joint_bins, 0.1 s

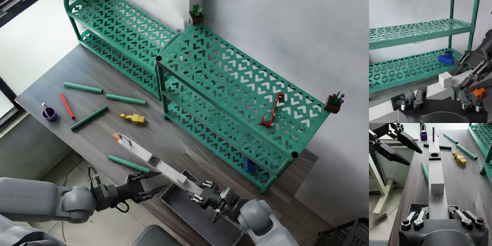R joints 6 55 -68 92 52 -16 -28, 410 139 144, -4 77 -64, 100 5 -1, 34. L joints 136 -11 -52 -134 -51 -6 -22, 357 216 220, 82 -38 -43, -43 -90 -3, 47. Camera 155 -40 1320, 34 27 -90, 62 -79 0

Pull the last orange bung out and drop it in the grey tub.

130 125 127 127 126 132 122 0 135 117 109 134 132 132 156 135
